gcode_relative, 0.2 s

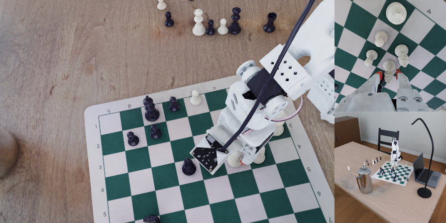R 160 97 36, 13 9 -99, -69 72 -2, 22. Camera 212 268 511, 10 -46 -88, -99 -2 -11

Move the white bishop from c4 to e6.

G91 G1 X-0.4 Y0.0 Z-1.0 A-0.2 B0.3 C0.0 S13.4
